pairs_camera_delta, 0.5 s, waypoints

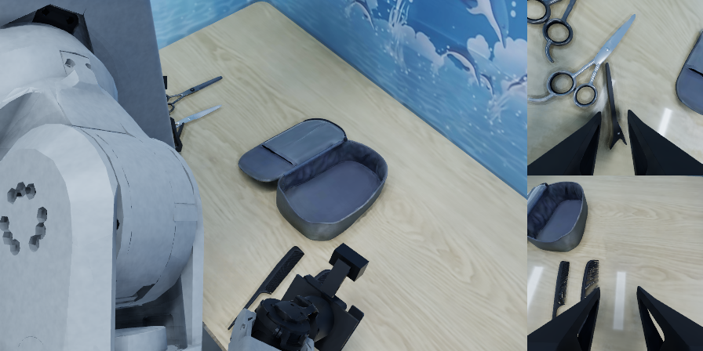R 107 188 945, 46 1 89, 75 54 -39, 49. L -174 -54 1212, 45 30 84, 87 7 -49, 34. Camera 948, 0 -61 -79

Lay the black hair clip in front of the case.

R: position x=+0 y=+0 z=+0 grip=+1 | L: position x=+3 y=+2 z=+4 rotation rx=+0.1 ry=+0.3 rz=+0.6 grip=-5
